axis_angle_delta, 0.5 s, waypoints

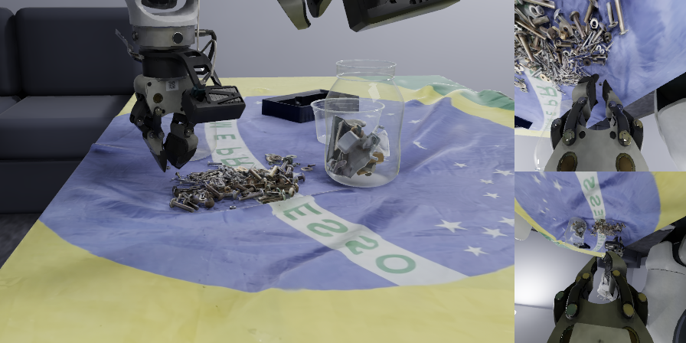R 447 -256 243, 4 61 -79, -95 -22 -21, 13. L 313 24 37, -1 1 -100, -88 -48 0, 6. Camera 371 -774 266, 7 95 -29, 100 -7 0

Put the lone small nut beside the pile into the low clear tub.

right position: 0.0 0.0 0.0; gripper: 1.5
left position: 1.4 1.1 1.9; rotation: -0.46 -0.44 0.77 1.7; gripper: 0.0
